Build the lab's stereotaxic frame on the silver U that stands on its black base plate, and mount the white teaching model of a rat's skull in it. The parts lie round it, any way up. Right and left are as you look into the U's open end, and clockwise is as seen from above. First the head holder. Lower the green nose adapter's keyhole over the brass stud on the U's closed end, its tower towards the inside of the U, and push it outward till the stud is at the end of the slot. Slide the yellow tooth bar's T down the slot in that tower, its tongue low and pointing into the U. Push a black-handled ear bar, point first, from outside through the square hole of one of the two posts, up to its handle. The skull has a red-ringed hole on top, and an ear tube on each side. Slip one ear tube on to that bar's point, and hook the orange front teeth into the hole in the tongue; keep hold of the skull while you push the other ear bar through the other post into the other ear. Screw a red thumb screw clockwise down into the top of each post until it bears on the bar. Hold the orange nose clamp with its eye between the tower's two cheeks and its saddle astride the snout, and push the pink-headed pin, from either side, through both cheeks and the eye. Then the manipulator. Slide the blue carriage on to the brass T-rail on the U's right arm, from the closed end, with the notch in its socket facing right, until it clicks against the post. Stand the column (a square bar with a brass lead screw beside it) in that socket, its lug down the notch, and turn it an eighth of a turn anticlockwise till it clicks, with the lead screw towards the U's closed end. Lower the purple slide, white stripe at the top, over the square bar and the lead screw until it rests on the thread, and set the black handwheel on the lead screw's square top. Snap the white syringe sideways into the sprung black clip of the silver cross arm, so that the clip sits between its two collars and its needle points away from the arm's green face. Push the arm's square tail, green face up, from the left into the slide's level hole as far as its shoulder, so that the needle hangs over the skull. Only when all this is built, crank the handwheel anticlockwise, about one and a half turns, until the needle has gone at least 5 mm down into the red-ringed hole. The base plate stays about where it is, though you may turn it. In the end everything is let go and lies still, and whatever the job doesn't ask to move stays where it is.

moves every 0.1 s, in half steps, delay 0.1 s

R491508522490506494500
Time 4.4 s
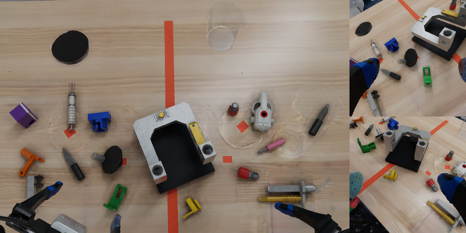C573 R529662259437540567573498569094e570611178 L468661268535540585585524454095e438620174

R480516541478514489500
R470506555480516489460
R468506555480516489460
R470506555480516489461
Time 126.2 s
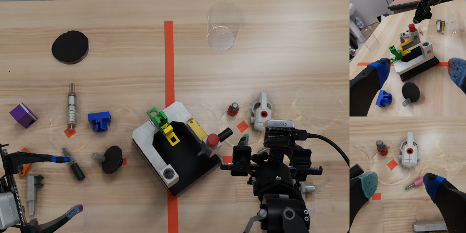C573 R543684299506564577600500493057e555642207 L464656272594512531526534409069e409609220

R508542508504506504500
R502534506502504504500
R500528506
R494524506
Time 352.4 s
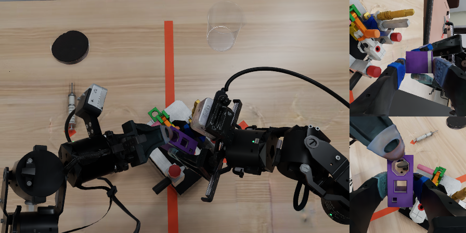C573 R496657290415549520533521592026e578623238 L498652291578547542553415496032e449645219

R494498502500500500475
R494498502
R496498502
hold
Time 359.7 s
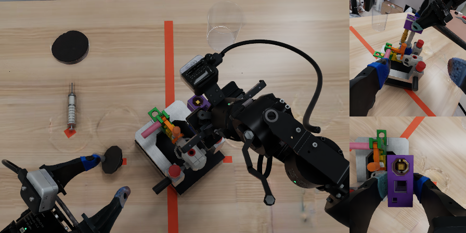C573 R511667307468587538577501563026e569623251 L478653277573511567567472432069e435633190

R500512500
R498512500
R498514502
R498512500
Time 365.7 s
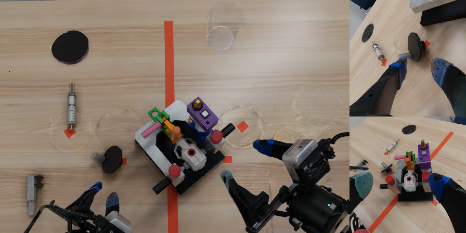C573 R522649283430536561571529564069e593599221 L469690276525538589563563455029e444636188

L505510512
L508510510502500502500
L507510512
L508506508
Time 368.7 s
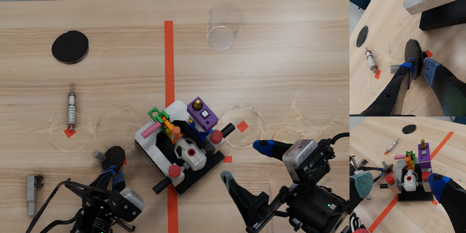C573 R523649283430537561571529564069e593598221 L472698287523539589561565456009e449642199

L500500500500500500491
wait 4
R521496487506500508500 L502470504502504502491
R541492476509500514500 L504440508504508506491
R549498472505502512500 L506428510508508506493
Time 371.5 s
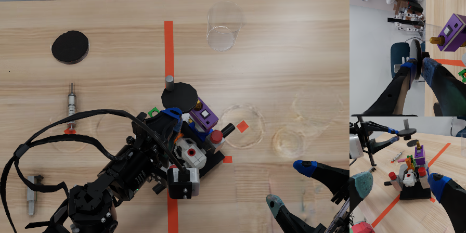C573 R537645275425517564565534567069e594588221 L504652300560526576499595469007e440642217

L526494507506508504493
R500498500 L522494507506508504493
L514502505504506504493
L510506502
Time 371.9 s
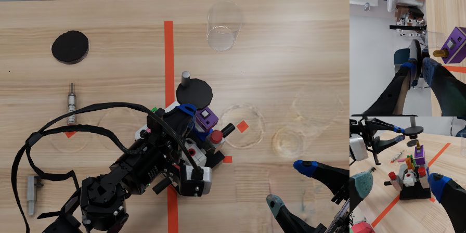C573 R537645275425517564565534567069e594588221 L508652301563526573493596472007e442643221

L506514500
L506512502
L506510502502502500493
L504504500
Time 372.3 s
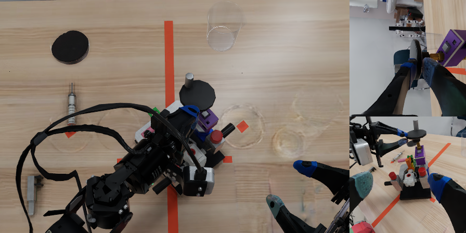C573 R537645275425517564565534568069e594588221 L510655302564526572492596472007e442643222

hold
L502496502
L502496500
hold
L500500498506498498493
L500504498510494498493
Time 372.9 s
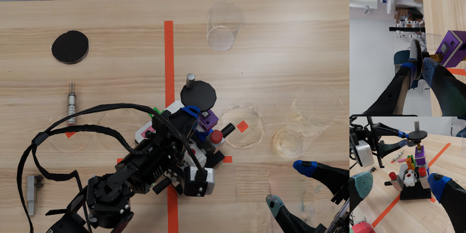C573 R537645275425517564565534568069e594588221 L510654302564525573492596474007e443643222

L500508496512492499493
L502508494512492499493
L502506496512492499493
L502504496512492497493
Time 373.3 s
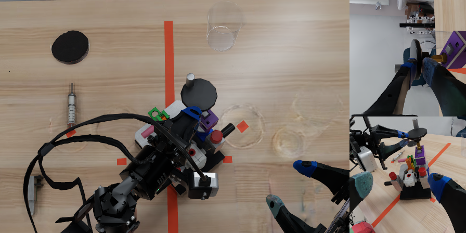C573 R537645275425517564565534568069e594588221 L510654302561516578494599484007e444643220

L500504496506494498493
L498506498
hold
hold
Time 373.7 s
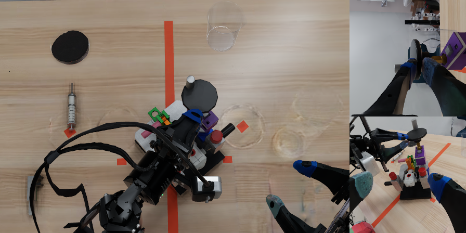C573 R537645275425517564565534568069e594588221 L511655301559512580495599488007e445644218

hold
L498506498500500500493
L496510496502502500493
L496512496
L498512498498500500493
L498508500
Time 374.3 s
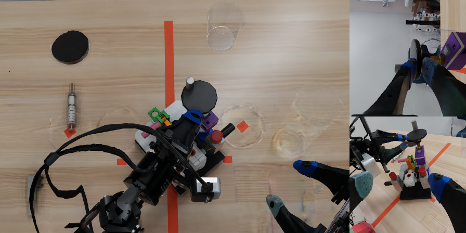C573 R537645275425517564565534568069e594588221 L510656301559511580496599489007e445644218

L498508500
L498506500e490496510
L498508498e488496509
L498508500
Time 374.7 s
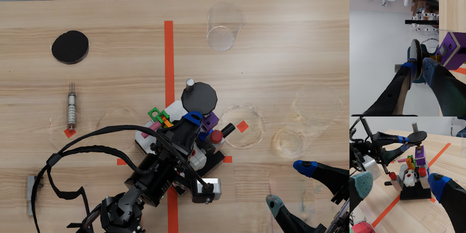C573 R537645275425517564565534568069e594588221 L511657301559511580496599489007e444644219

L498510500
L498508498
L500506498
L500506498
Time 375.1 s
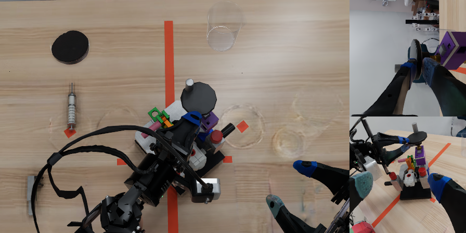C573 R537645275425517564565534568069e594588221 L510657301559511580496599489007e444644219

L500506498
L500506498
L500506498
L500506498
L500504498
L498504500
hold
L498508498498500504493
L498512496
L498516496
L498520494
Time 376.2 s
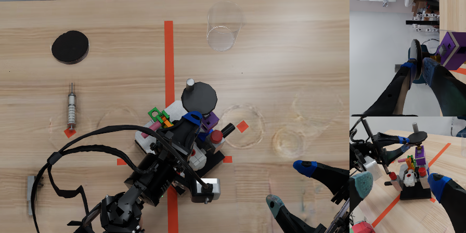C573 R537645275425517564565534568069e594588221 L511657301559510580497599490007e444643220

L498524494496500504493
L498530494494500506493
L498534492492500506493
L496538492492498506493
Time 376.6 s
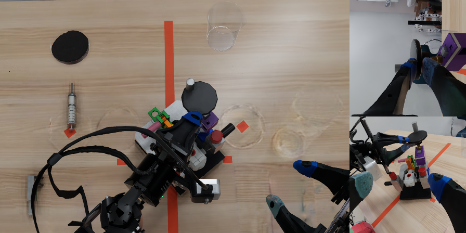C573 R537645275425517564565534568069e594588221 L511656301559508580497600492007e444643220

L496542492490498508493
L496546490488498507493e496498504
L496546490488500507493e494498504
L497548488488502509493
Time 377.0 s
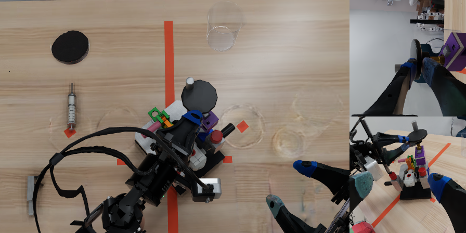C573 R537645275425517564565534568069e594588221 L511656301559506581498600494007e443643220

L497548488488500509493
L497548488486500509493
L494548490486500509493
L494548490486500509493
L495548488486500509493
L495548488486500509493
L496540490488500507493
L496532492492500506493
L496524494494500504493
L496516494496500504493
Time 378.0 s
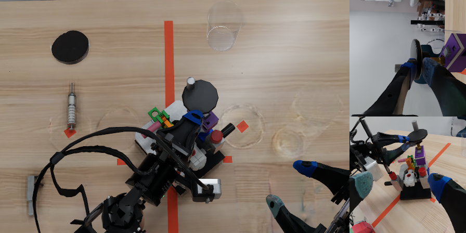C573 R537645275425517564565534568069e594588221 L511656301559506581498600494007e443643221

L496510496498498502493
L496510496
L496516494
L496524494494500506493
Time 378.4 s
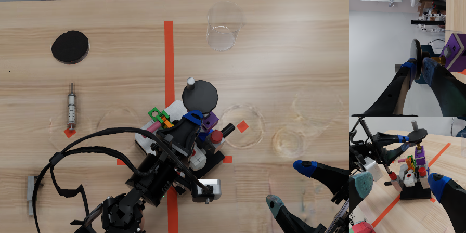C573 R537645275425517564565534568069e594588221 L511656301559505581498600495007e443643221

L494530492492500508493
L492534490492498508493
L492534492492498508493
L496540490490500506493e492498502
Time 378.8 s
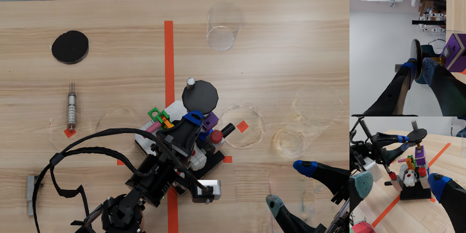C573 R537645275425517564565534568069e594588221 L511656301559505581498600496007e443643221

L499546488490500506493e494498502
L498546490488502507493
L496552490486500509493
L497558488486500509493
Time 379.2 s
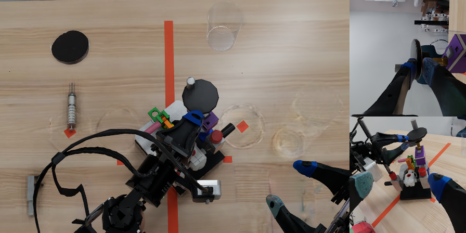C573 R537645275425517564565534568069e594588221 L511655301559502581500600497007e442643222

L497558488486500509493
L497560488483500511493
L495560486483500511493
L495560486483500511493
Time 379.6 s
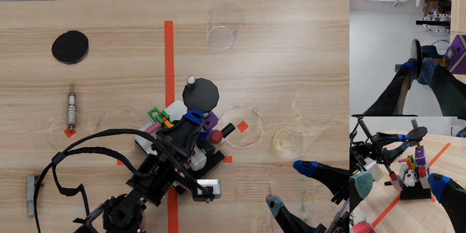C573 R537645275425517564565534568069e594588221 L511655301559500581501600499007e443643222

L495560486483500511493
L495560486483500513493
L495560486483500513493
L495560486481500513493
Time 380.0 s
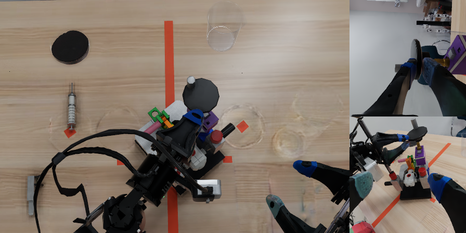C573 R537645275425517564565534568069e594588221 L511654301559500581501600499007e443643222

L495552488483500511493
L494544490486500509493
L494536490488500507493
L494530492490498508493
